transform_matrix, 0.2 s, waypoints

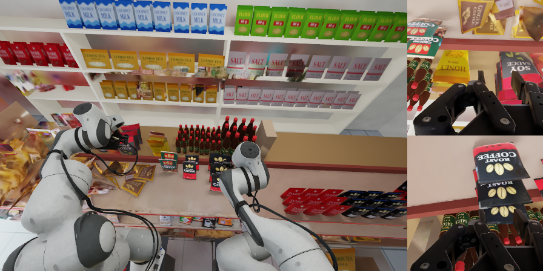R 360 -218 372, 31 -2 -95, 17 99 3, 40. L 469 420 414, 26 -1 -97, 0 100 0, 40. Camera -86 -43 1155, 65 0 -76, 3 -100 3
right matrix: -0.935 0.169 0.311 0.360 0.170 0.985 -0.023 -0.218 -0.310 0.032 -0.950 0.372; gripper: 0.040
left matrix: -0.965 0.002 0.261 0.469 0.001 1.000 -0.005 0.420 -0.261 -0.005 -0.965 0.414; gripper: 0.040

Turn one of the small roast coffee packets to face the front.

right matrix: -0.940 0.024 0.339 0.342 0.026 1.000 0.000 -0.247 -0.339 0.009 -0.941 0.383
